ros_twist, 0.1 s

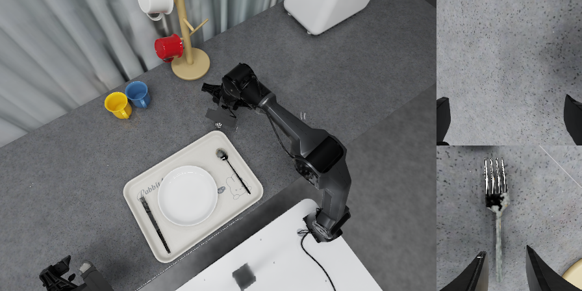R 478 -245 71, 30 -3 -95, 76 61 22, 30. L 266 342 92, 53 1 -85, -85 1 -53, 99. Camera 151 -4 756, 29 -19 -94, -56 -83 -1

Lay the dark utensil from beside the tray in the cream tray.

right_twist: {linear: {x: 0.019, y: -0.007, z: -0.076}, angular: {x: 0.01, y: 0.14, z: -0.03}}
right_gripper: {position: 0.030}
left_twist: {linear: {x: 0.000, y: 0.000, z: 0.000}, angular: {x: 0.00, y: 0.00, z: 0.00}}
left_gripper: {position: 0.100}
